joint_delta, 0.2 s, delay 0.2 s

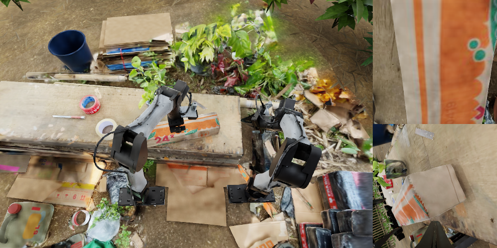R joints -23 87 57 -49 -55 14, 310 -233 151, 42 71 -56, -31 -47 -83, 0. L joints -28 102 88 -69 0 53, 316 83 141, 10 -6 -99, -98 -17 -9, 97. Camera -125 41 951, 47 0 -88, -2 -100 -1

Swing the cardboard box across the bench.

R500500497507499502500 L491516517516492493501
